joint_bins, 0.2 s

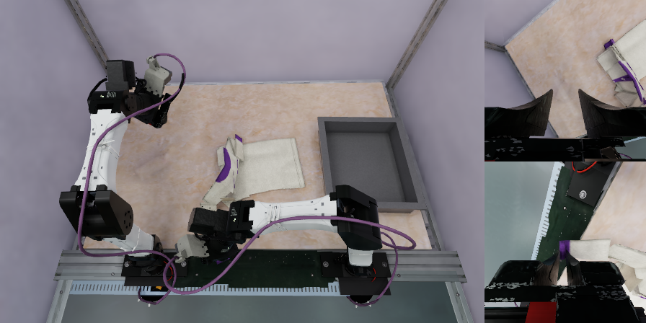R joints 84 106 80 -42 -17 -23, 6 96 82, -25 39 -88, 93 36 -11, 11. L joints 2 88 94 -54 15 28, 390 290 251, 63 -23 -74, -48 -87 -14, 55. Camera -173 7 947, 50 3 -87, 1 -100 -3

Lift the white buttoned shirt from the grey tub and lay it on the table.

129 127 128 126 128 126 0 103 146 142 119 119 131 117
